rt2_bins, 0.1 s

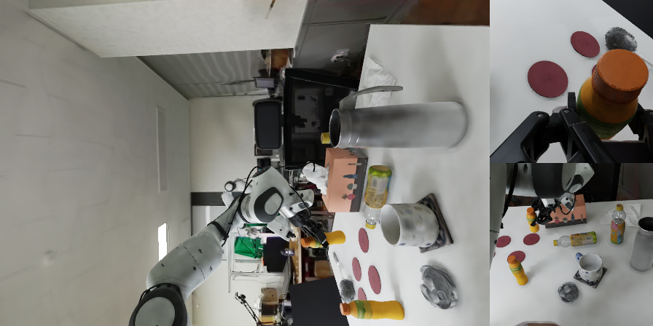R 644 118 183, -22 76 -61, 79 51 35, 47. Camera 102 -614 386, 81 58 7, 5 6 -100

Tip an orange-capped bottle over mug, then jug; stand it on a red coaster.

0 128 134 127 128 131 126 233
